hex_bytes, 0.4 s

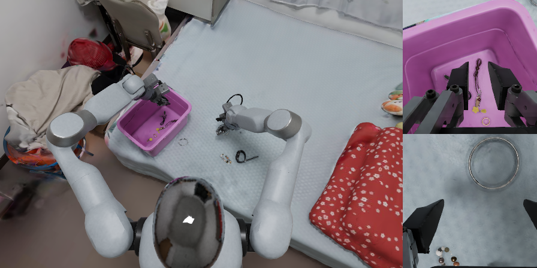R 164 1275 605, -7 99 16, 92 0 40, 85. L -152 1100 695, 42 86 28, 53 2 -85, 23. Camera 1337, 2 91 42, 100 -2 0

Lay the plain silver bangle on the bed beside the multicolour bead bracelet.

8C584C85C8057FC82F1F8800800800800800800C23
